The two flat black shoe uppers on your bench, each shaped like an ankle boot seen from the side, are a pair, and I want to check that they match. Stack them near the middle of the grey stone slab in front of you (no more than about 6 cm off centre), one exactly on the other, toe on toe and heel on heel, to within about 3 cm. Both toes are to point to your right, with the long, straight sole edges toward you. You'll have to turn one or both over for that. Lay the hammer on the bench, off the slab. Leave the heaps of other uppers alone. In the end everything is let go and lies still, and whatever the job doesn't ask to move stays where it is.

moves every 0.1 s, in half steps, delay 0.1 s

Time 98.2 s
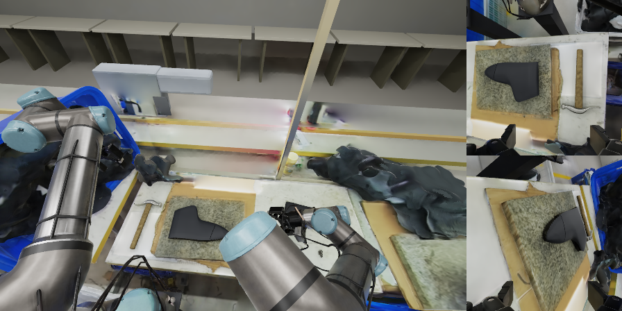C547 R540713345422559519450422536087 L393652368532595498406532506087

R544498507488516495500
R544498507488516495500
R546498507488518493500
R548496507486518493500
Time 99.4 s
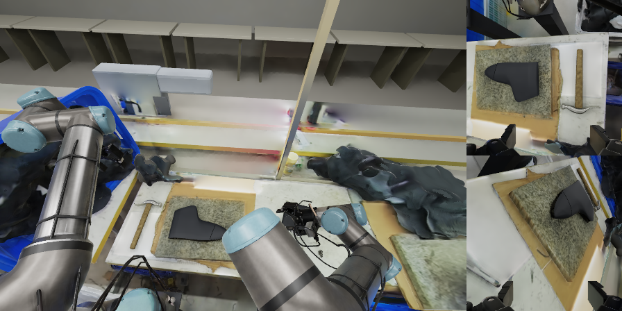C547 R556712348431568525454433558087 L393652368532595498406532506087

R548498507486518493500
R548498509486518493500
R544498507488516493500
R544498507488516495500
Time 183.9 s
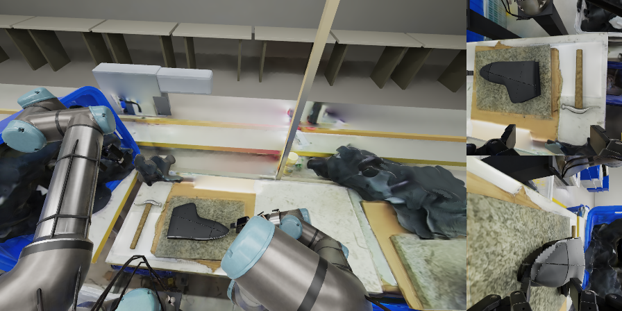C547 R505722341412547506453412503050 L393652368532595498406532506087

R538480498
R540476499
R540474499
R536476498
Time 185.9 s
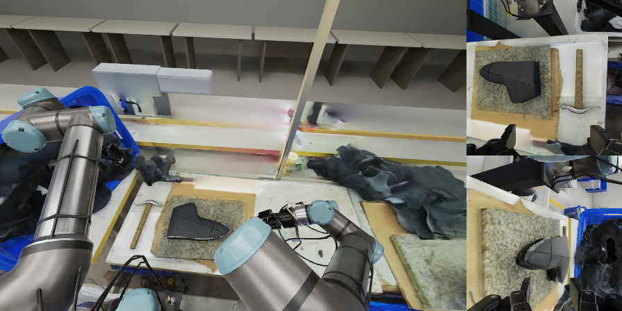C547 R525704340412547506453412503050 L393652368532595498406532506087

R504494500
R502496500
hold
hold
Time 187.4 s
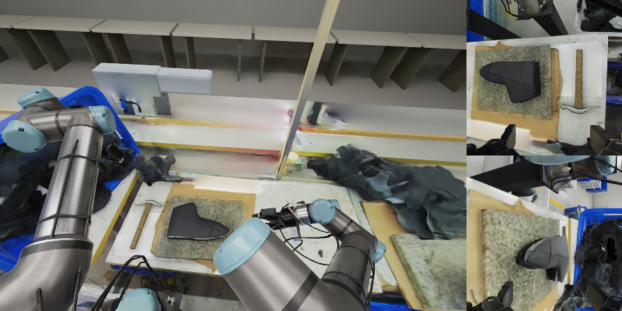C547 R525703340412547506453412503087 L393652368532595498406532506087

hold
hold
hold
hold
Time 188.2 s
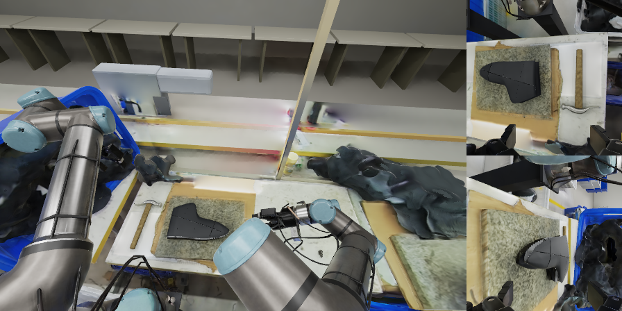C547 R525703340412547506453412503087 L393652368532595498406532506087

hold
hold
hold
hold
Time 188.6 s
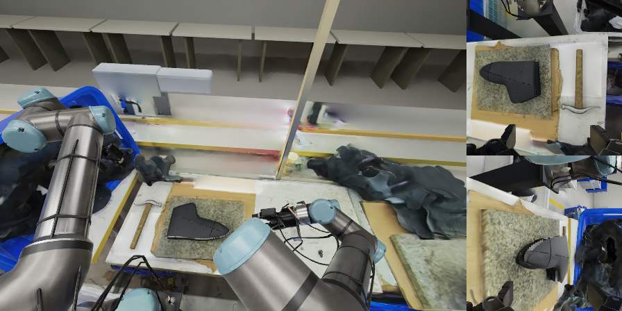C547 R525703340412547506453412503087 L393652368532595498406532506087

done
